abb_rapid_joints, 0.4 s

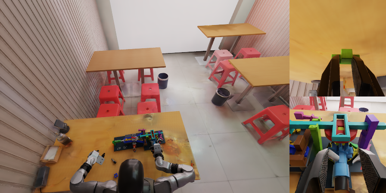R joints -36 -71 70 -36 63 -16 -59, 304 -138 109, 96 8 -27, 8 -100 1, 38. L joints -49 93 -66 -6 29 7 -61, 249 366 46, 20 45 -87, -91 41 0, 13. Camera -74 -67 1085, 67 -2 -74, -6 -100 -3
T_ROB_R: MoveAbsJ [-35.6,-70.8,69.9,-35.7,62.6,-16.4,-59.4], vmax, fine, tool0;
T_ROB_R: g_MoveTo 37.6;
T_ROB_L: MoveAbsJ [-49.0,93.2,-65.6,-5.5,29.2,6.6,-60.8], vmax, fine, tool0;
T_ROB_L: g_MoveTo 13.2;

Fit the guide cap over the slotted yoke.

T_ROB_R: g_MoveTo 36.8;
T_ROB_L: MoveAbsJ [-49.5,93.4,-65.1,-5.1,28.5,6.0,-61.2], vmax, fine, tool0;
T_ROB_L: g_MoveTo 0.3;
